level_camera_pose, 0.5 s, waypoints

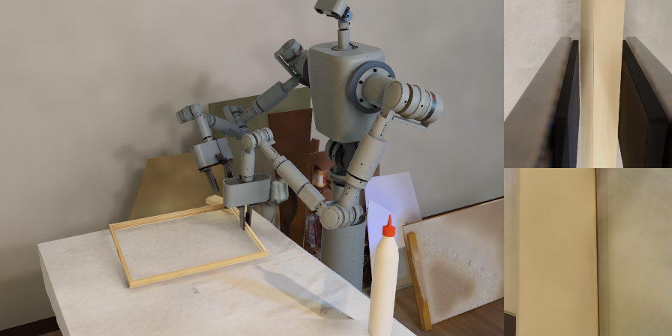R -102 778 1932, 35 87 -36, -71 -1 -70, 79. L -23 821 1698, -4 99 14, 92 -1 39, 12. Camera 875, 0 34 94, 100 0 0
R475695733535587464429499430079 L494705674496599514592499539012

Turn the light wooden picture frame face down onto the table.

R475698736532590470431500428080 L495709675498600507592499540000
